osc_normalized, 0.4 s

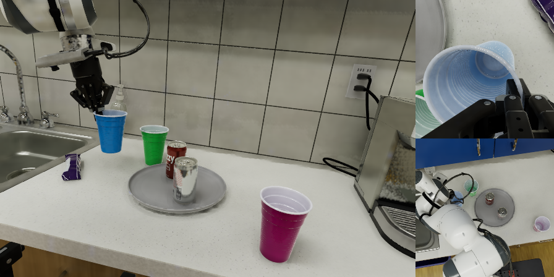R 592 177 155, -1 -25 -97, 0 97 -25, 6. Camera -28 -254 333, 94 16 -30, 19 -98 9

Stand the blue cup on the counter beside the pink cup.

[-0.398, -0.434, 0.057, 0.000, 0.000, 0.000, 1.00]
